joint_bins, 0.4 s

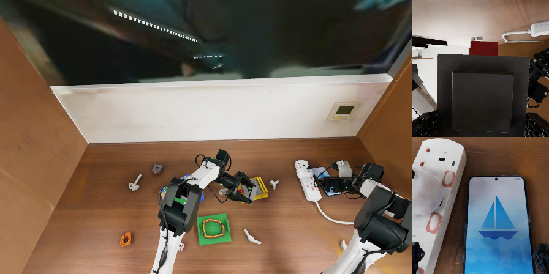R joints -39 122 81 -17 -33 -38, 447 -483 60, 68 15 -72, 19 -98 -4, 87. L joints -27 132 101 -49 69 -95, 346 -93 127, -35 -87 -34, 91 -41 10, 60. Camera -49 68 882, 69 2 -72, 0 -100 -3

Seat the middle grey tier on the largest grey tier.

133 104 101 132 104 114 255 128 128 128 128 128 128 140
